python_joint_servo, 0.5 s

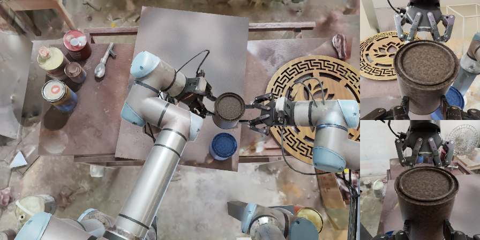R joints 70 -110 117 -93 -42 87, 425 -110 339, 22 71 -67, 95 -30 0, 51. L joints 62 -85 99 -115 -137 -105, 459 -2 335, -22 -70 -67, -96 29 1, 50. Camera 214 160 1171, 24 -6 -97, -7 -100 4
right.servo_j([1.217, -1.924, 2.040, -1.631, -0.732, 1.510])
right.gripper.move(0.051)
left.servo_j([1.089, -1.488, 1.736, -2.010, -2.391, -1.826])
left.gripper.move(0.050)

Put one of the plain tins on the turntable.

right.servo_j([1.317, -1.679, 1.721, -1.623, -0.726, 1.596])
left.servo_j([1.174, -1.337, 1.393, -1.777, -2.409, -1.763])
